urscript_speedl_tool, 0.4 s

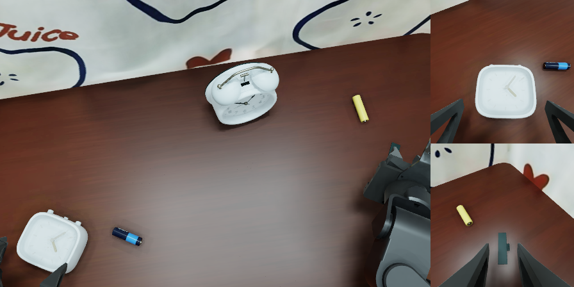R 303 678 185, 31 57 76, 93 0 -38, 34. L -271 671 31, 26 72 65, 93 0 -37, 99. Camera 739, 0 96 30, 100 0 0

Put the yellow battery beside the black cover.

speedl(in_tool([0.000, 0.000, 0.000, 0.00, 0.00, 0.00]), a=5) # right
rq_move(165) # right
speedl(in_tool([0.010, 0.002, -0.021, -0.01, 0.06, -0.01]), a=5) # left
rq_move(0) # left
